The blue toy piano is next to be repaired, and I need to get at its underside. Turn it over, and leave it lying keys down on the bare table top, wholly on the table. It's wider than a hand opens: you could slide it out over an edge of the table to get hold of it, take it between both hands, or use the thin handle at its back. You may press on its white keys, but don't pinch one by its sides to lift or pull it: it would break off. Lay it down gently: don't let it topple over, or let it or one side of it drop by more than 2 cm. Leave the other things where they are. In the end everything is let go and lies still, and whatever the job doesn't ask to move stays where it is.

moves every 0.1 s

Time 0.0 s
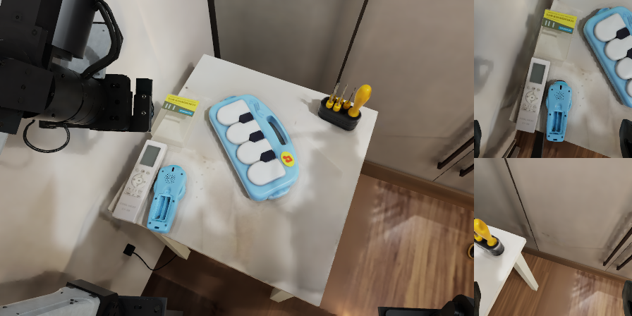C565 R605605314503558581600501496098 L455604320504589546600499494098

R491506504497498499460
R482512509494497499460
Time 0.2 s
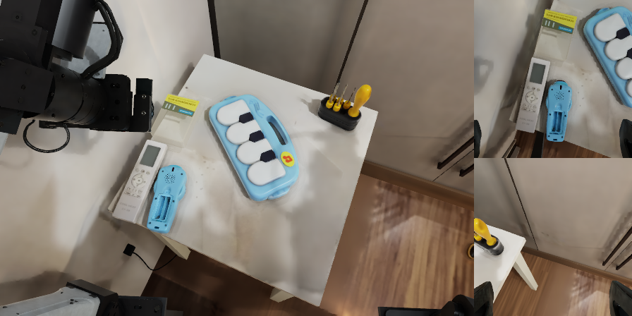C565 R604606314502559581600500497070 L455604320504589546600499494098

R472518514491496498460
R470521515490497498471
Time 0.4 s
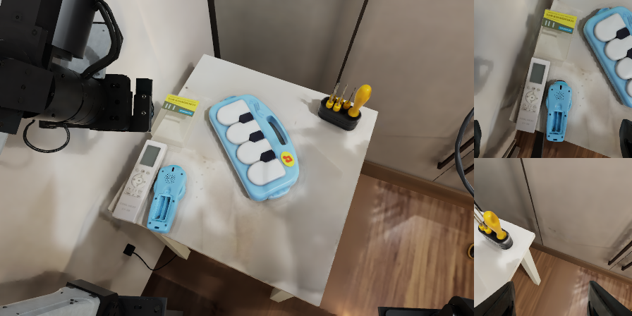C565 R599608316499561579600499502050 L455604320504589546600499494098

R474520515490499498480
R476519515490500498494
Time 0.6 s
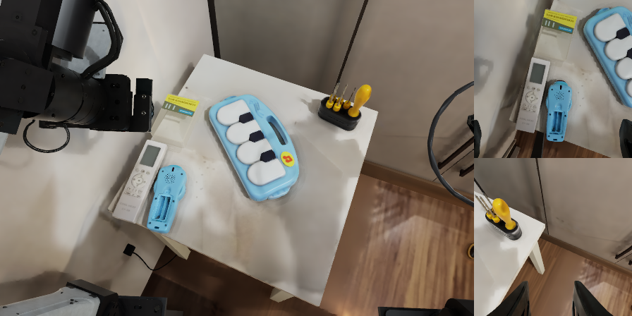C565 R592614319495569573600499507031 L455604320504589546600499494098

R475515516491501498500
R472513517492500498500
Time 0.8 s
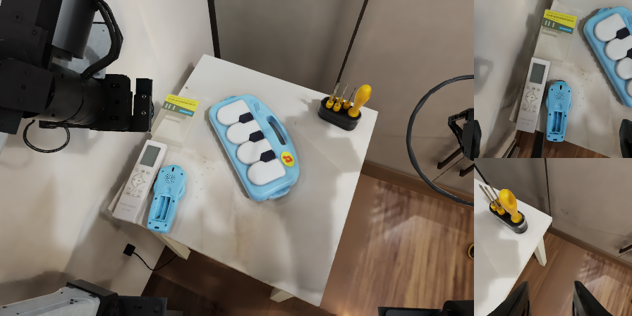C565 R588617321495572569600498509031 L455604320504589546600499494098

R482507513496501498500
R482509513495501498500
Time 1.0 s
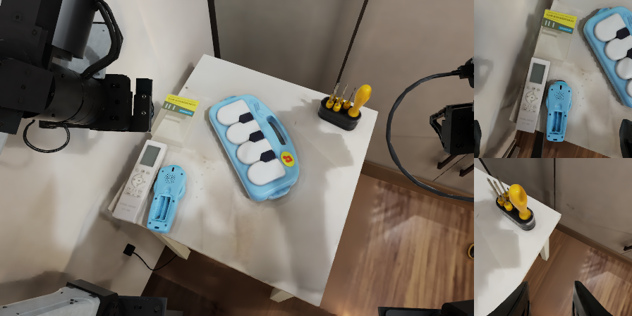C565 R583620324494576565599497512031 L455604320504589546600499494098

R478509515495501498500
R468512519493499498500
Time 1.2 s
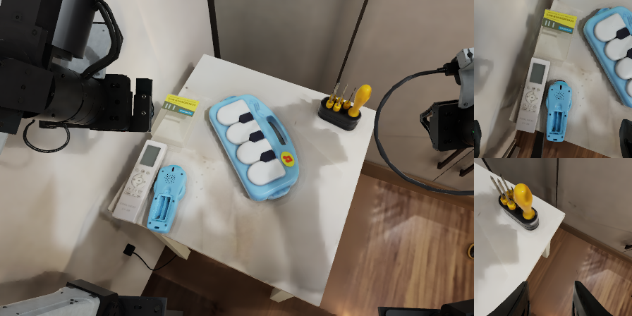C565 R578622326494578562599496514031 L455604320504589546600499494098

R478510513495500499500
R479510513495500499500
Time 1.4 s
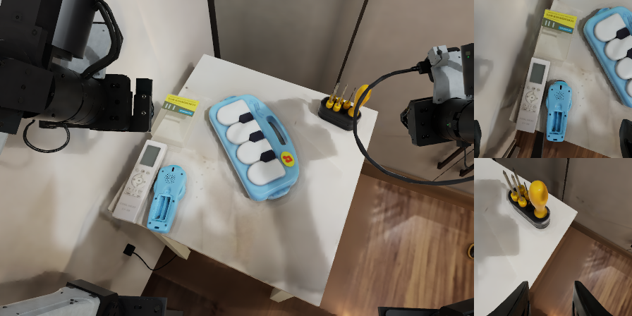C565 R574625328494581558599496516031 L455604320504589546600499494098

R477509514495500499500
R467512518493498498500
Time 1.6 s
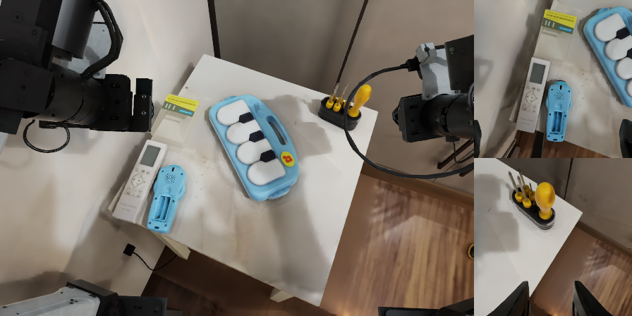C565 R569627331493583556598496518031 L455604320504589546600499494098

R476511513494499499500
R477512511493499499500
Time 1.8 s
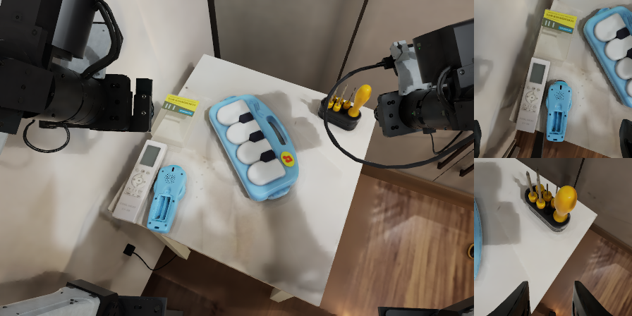C565 R564630333493585552598496520031 L455604320504589546600499494098

R476512512493499499500
R468515516492498498500
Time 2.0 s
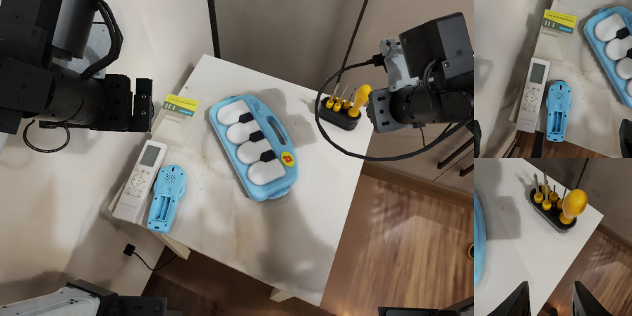C565 R562630335493586550598496521031 L455604320504589546600499494098

R475514511493498498500
R477516509492498498500
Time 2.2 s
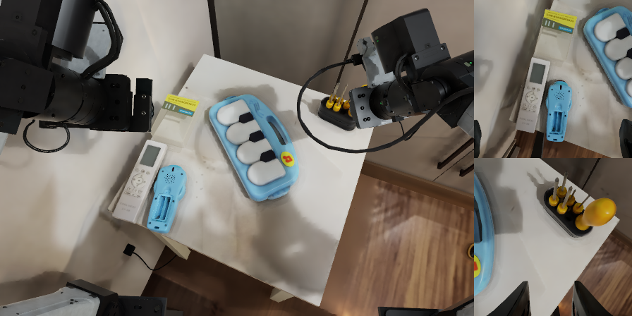C565 R556634338492589545597496524031 L455604320504589546600499494098

R476516510492498498500
R467518514491497498500
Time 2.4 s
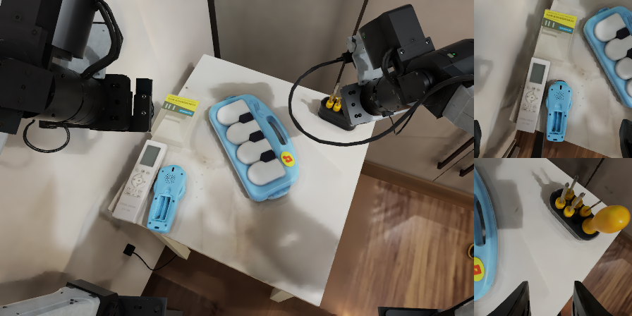C565 R553635340492590544597496525031 L455604320504589546600499494098

R475517509492498498500
R475519507491497498500
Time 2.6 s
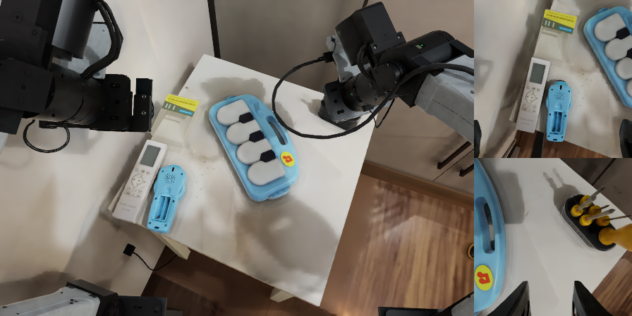C565 R547639343493592539596496528031 L455604320504589546600499494098

R475519506490497498500
R467522511489495498500
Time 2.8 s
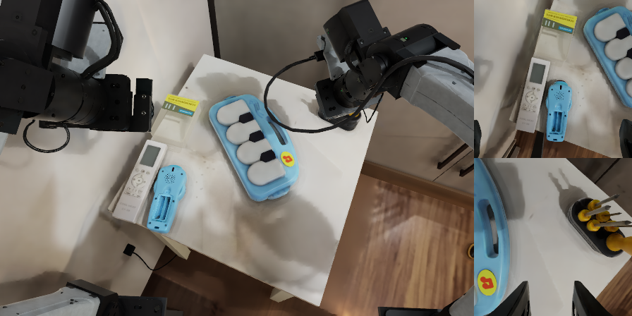C565 R543641346493593536595496530031 L455604320504589546600499494098

R475520505490496499500
R477524502488496498500
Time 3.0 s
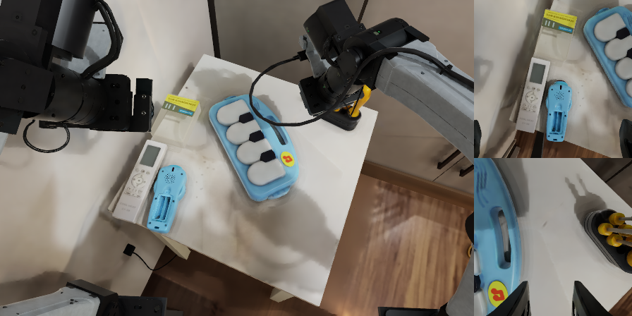C565 R538645348492595532594497533031 L455604320504589546600499494098

R477525501487496498500
R472526506488495498500
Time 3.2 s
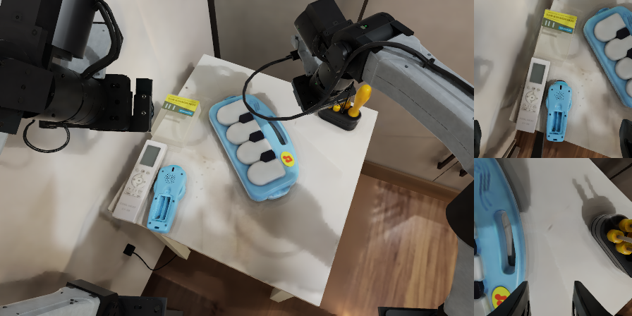C565 R534647351492596528594498534031 L455604320504589546600499494098

R477526500488495497500
R483526495488495497500
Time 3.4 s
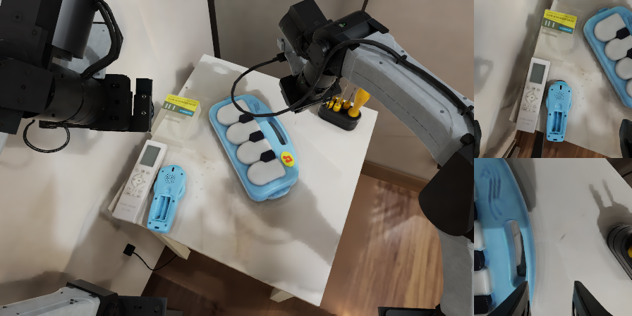C565 R530651352492597524593498537031 L455604320504589546600499494098

R488521495490496497500
R490519496491496498500
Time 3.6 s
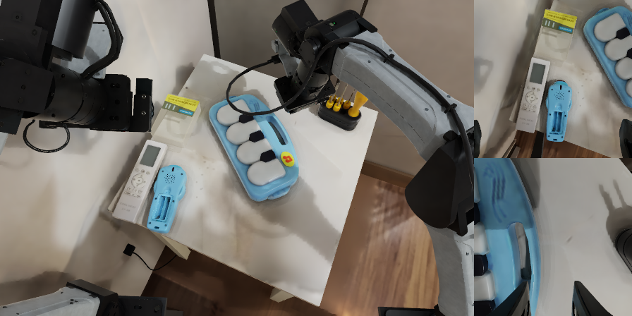C565 R528653353492597521593499537031 L455604320504589546600499494098

R491519495491496497500
R492518494492496497500
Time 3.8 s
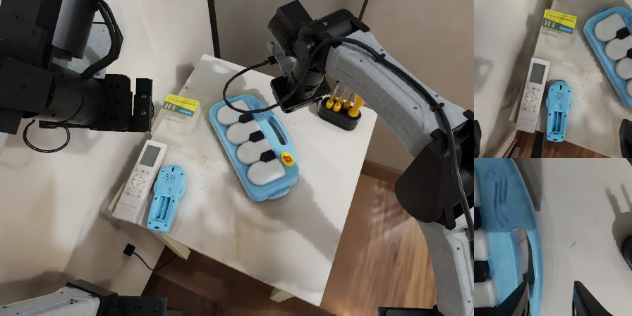C565 R527655354492598519592500538031 L455604320504589546600499494098

R494515492493496498500
R496514491494497498500
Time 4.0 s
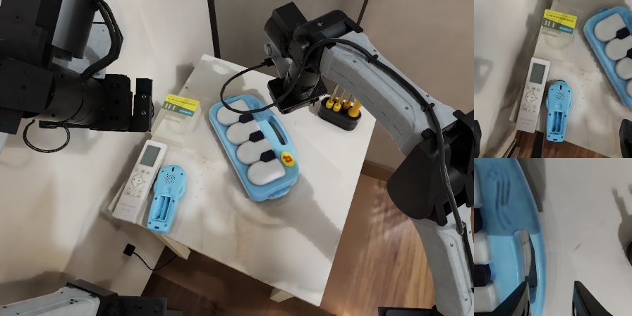C565 R526656354493598517592500539031 L455604320504589546600499494098

R496513493494497498500
R495514495495497498500
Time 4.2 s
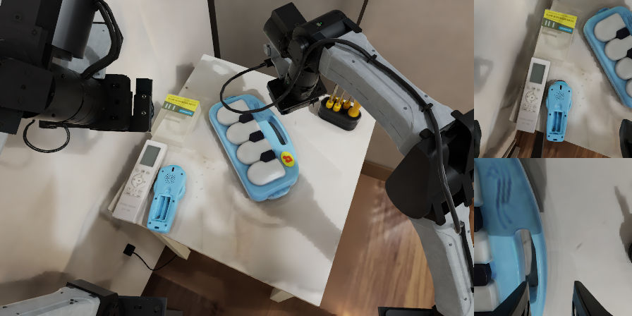C565 R526657354493598517592500539031 L455604320504589546600499494098

R495516495495497498500
R496516493494497498500
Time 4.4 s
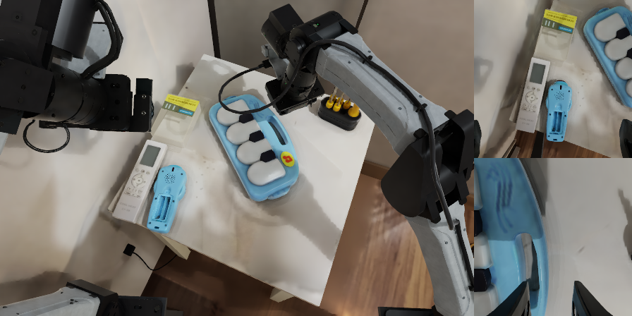C565 R525658354493598516592500540031 L455604320504589546600499494098

R497513494495498498500
R497510494496498499500
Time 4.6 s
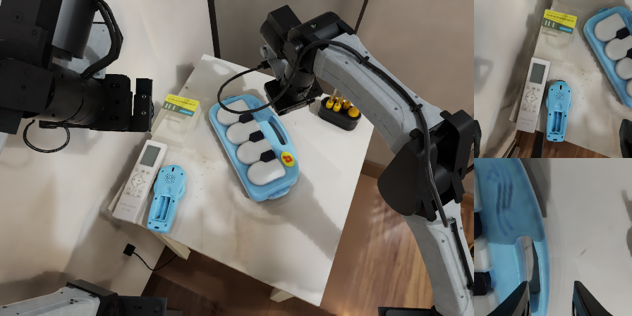C565 R525659355493599515592500540031 L455604320504589546600499494098

R499509492496498498500
R499508492496498498500
R499508492496498498500
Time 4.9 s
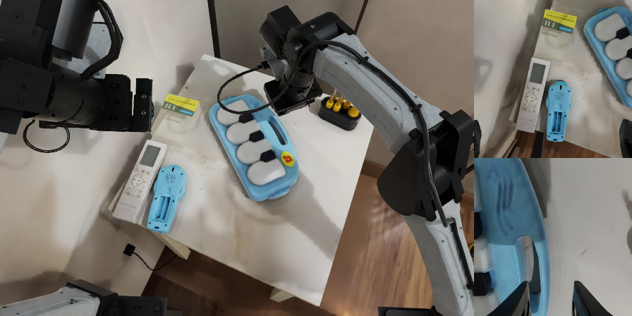C565 R524659354493599515592500540031 L455604320504589546600499494098

R499508493496498499500
R499507494497498499500
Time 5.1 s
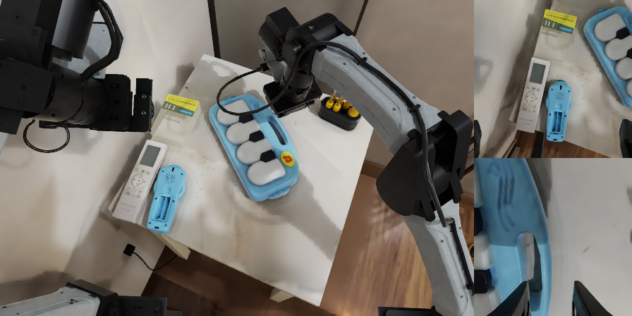C565 R524660353494599514591500541031 L455604320504589546600499494098

R500506496
R500503498
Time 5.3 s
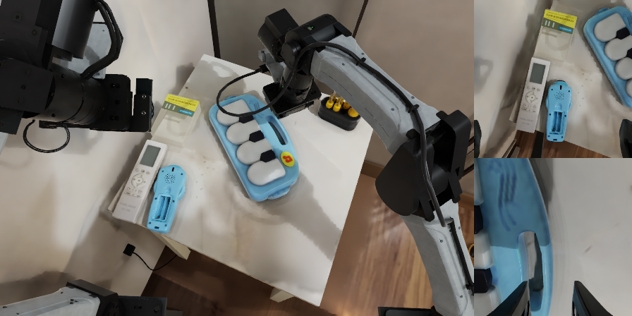C565 R524660353494599513591500542031 L455604320504589546600499494098

R501503498
R501503498
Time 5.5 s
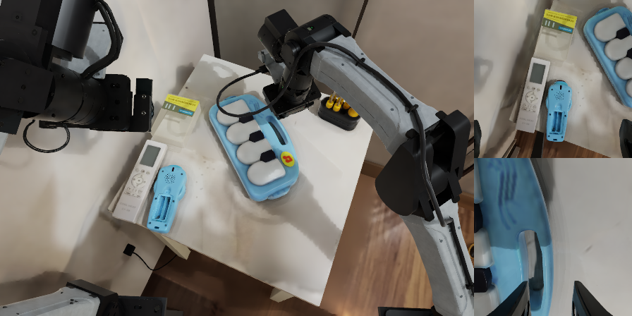C565 R524661353494599512591500542031 L455604320504589546600499494098

R501502499
hold
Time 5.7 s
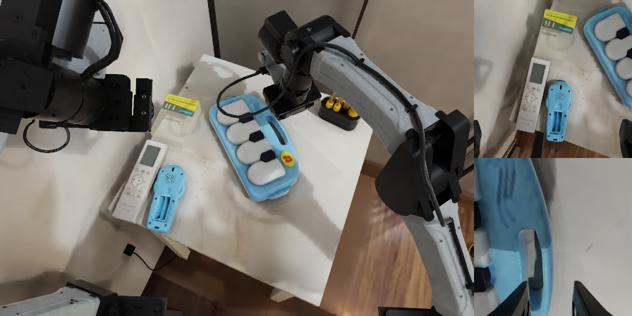C565 R524661353494599512591500542031 L455604320504589546600499494098

hold
hold
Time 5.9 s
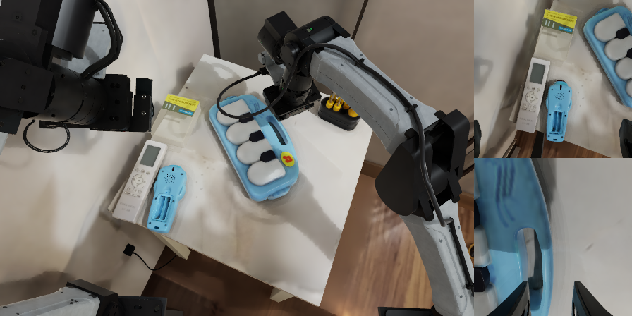C565 R525662352494599511591500542031 L455604320504589546600499494098

R499499501
R499498502
R499498502
R499498502
R499498502
R499498502
R499498502
R499498502
R499498501
R499498501
R497501502
R495504503500499500500
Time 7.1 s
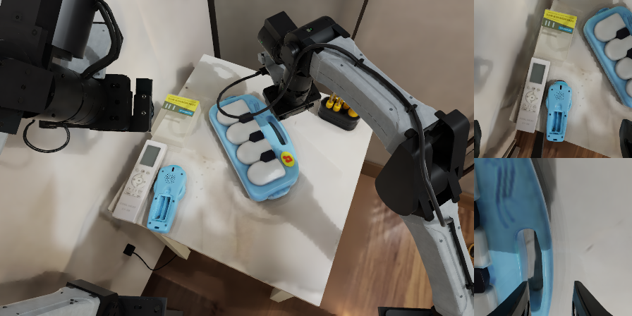C565 R524661353494599512591500542031 L455604320504589546600499494098

R494509504
R494514502
